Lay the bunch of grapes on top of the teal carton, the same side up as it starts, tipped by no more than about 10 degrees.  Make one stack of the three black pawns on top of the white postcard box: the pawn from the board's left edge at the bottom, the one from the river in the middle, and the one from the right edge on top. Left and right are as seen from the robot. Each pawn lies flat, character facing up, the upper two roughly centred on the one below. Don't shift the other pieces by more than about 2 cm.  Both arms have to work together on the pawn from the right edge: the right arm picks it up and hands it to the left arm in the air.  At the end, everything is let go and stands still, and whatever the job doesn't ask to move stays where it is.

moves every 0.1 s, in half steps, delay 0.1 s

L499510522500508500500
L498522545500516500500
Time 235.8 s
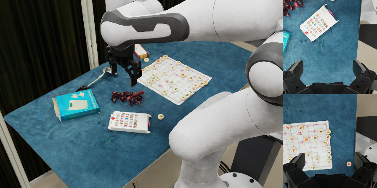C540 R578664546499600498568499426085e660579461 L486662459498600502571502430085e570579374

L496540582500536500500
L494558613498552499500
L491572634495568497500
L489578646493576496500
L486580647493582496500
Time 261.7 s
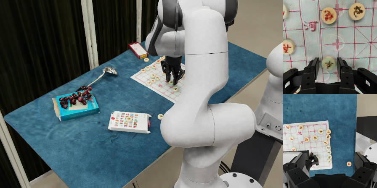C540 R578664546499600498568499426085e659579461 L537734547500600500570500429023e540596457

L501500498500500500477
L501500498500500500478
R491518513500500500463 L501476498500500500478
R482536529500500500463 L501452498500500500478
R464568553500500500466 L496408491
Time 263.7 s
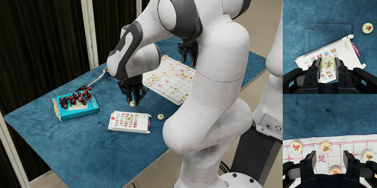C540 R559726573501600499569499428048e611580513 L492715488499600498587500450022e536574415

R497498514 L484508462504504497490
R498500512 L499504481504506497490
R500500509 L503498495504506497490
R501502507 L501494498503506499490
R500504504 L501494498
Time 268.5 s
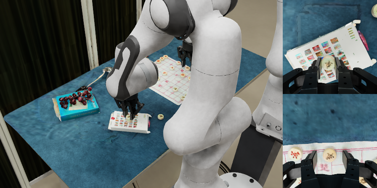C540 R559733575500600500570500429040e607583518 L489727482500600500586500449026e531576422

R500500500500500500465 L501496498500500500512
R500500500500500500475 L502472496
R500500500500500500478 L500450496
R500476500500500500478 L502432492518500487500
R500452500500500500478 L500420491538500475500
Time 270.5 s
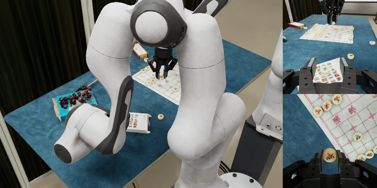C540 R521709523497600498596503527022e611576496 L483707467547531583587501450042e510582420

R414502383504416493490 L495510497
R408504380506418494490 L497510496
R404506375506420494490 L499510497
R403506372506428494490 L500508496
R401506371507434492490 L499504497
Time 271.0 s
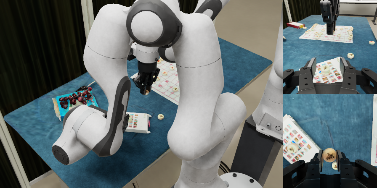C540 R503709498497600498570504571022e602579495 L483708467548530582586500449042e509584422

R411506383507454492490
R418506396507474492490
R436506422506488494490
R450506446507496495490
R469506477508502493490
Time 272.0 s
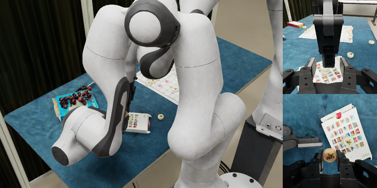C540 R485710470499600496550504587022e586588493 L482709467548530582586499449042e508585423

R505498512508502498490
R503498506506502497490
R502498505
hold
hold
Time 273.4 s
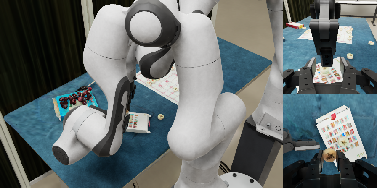C540 R485710472501600500551499586022e586588493 L484708467549529582586500449042e508584423

L506504522
L505506521
L505506521496496503500
L505506523496496503500
L505506523496496503500
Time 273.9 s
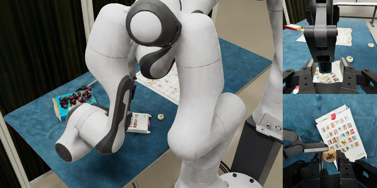C540 R485710472501600500551499586022e586588493 L486708470550529582585500448042e509584423

L503506520495496502500
L500508516495496502500
L496508511496496500500
L495508509496496500500
L495508509496496500500
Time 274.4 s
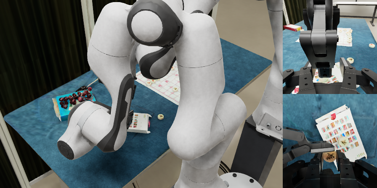C540 R485710472501600500551499586022e586588493 L487708472550529582585501448042e510583423

L495508509496496500500
L498506508
L499504506
hold
hold
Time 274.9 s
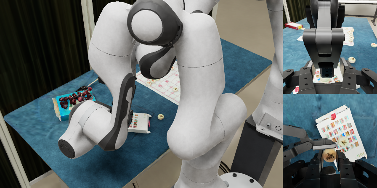C540 R485710472501600500551499586022e586588493 L486709473549530582586500449042e510583423

hold
L499498497500500500460
L499498497500500500460
L499498497500500500461
L499498497500500500471
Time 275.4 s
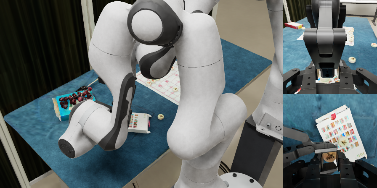C540 R485710472501600500551499586022e586588493 L486709473548531582586499449026e510583423

L501498498500500500478
L501498498500500500478
L501498498500500500478
hold
R500498500499500502514
R500498500499500502509
R500498500499500502509
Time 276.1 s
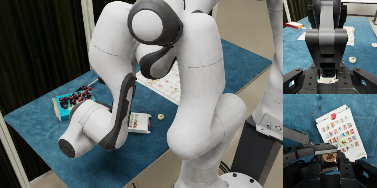C540 R485710472501600500551499586025e586588493 L486709473548531582586499450022e511583423

hold
R502468501
R504438502
R504432502
R525422513 L503504499
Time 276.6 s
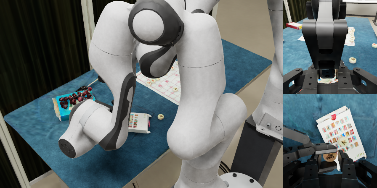C540 R485708472500600500550500586031e588587492 L486708473548531582587500450022e511583422

R545422527 L504506497
R560426537 L504506497
R579440547499500497540 L505510507
R591454550500500496540 L506514519
R602466551500500496540 L507520529
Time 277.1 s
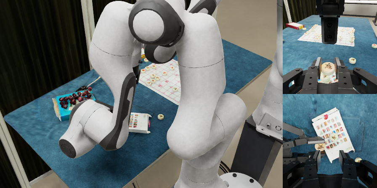C540 R491695479499600500550501586043e599580491 L487708473548530582587499450022e511583423

R582478533500502496540 L505520528
R582478533501502498533 L502530533
R583478536501500498524 L501538537
R587476541500500500514 L499544543
R570478534500500500505 L496540537
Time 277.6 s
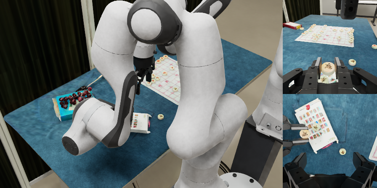C540 R504692486501600500550500586083e610576488 L489710477549530582586498449022e511584425

R566478534 L494540528
R561478531 L490540522
R557480529 L488538518503500506490
R552482526 L489536517503500506490
R545484522 L489532517503500506490
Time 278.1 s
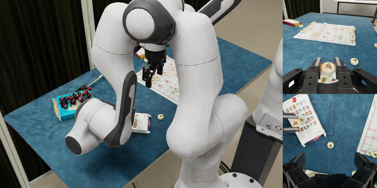C540 R514690493501600500550499587085e620573485 L490715480549531581586496449022e509586429

R537484516 L487530516506498506490
R530486512 L487526516506498506490
R523488508 L488522514506498506490
R517490502 L488524514506498506490
R512492499 L488526514506498506490
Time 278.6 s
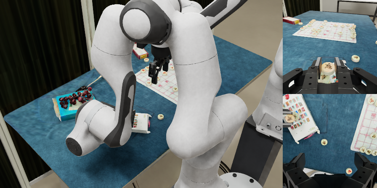C540 R519688496500600501550499587085e625572482 L490717480549532581586497449022e508588431

R510494499 L488530514506498506490
R508494498 L489530512507498504490
R505494498 L489526512507498504490
R505494498 L487520511507498504490
R504494500 L487514511507498504490
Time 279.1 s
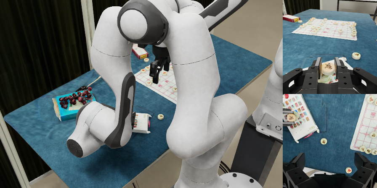C540 R520688496500600500550500587085e626572482 L490720480549532581586497449022e506590433

R504496500 L486508513507498504490
L486508513507498504490
L487508511507498504490
L490508510507498504490
L494506506
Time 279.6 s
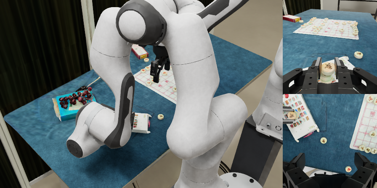C540 R520687496500600500550500586085e627572482 L489721481548532581586498449022e506591434

L496504503
hold
hold
L500496500
L502496501
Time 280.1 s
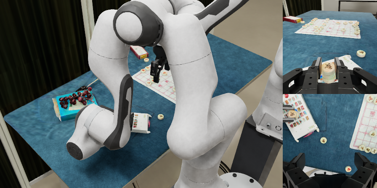C540 R521687496500600500550500586085e627572482 L489722482548531582586500450022e504592435

L502496501
L502496501
L502496501
L502496501
L502496501
L502496501500500500520
L502496501500500500520
L502496501500500500520
L502496501500500500512
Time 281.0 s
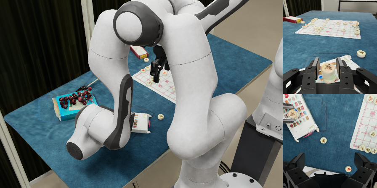C540 R521687496500600500550500586085e627572482 L489722482548531582586500450034e504592435

L495480488
L488464475
L471448445498500499540
L459434416497500496540
L449432397497500496540
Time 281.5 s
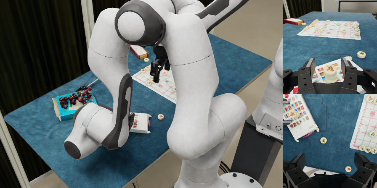C540 R521687496500600500550500586085e627572482 L486719480548531582586502449050e505590432

L447434392497500496531
L457446408497500496522
L467460427497502494513
L483476456497504494500
L494490474494506494500
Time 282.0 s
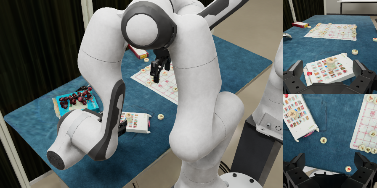C540 R521687496500600500550500586085e627572482 L477709464545530584587503452085e505586422

L500498487494506494500
L504500489494506494500
L504500489494504494500
L504500489494504494500
L500498491496504495500
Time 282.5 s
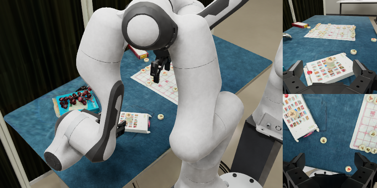C540 R521687496500600500550500586085e627572482 L477708463547530583587502451085e505585421

L499498493
L497498496
hold
hold
hold
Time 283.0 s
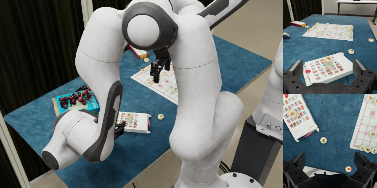C540 R521687496500600500550500586085e627572482 L477708462548530582586500449085e505585421

hold
hold
hold
hold
hold
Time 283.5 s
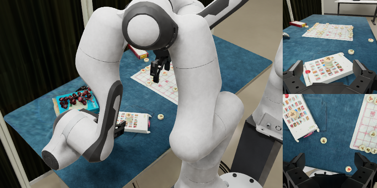C540 R520687496500600500550500586085e627572482 L477708462548530582586500449085e505585421

hold
hold
hold
hold
hold
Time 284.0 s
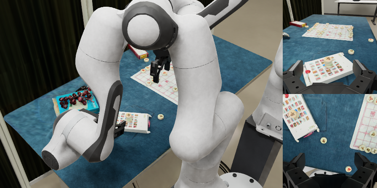C540 R520687496500600500550500586085e626572482 L477708462548530582586500449085e505585421

done
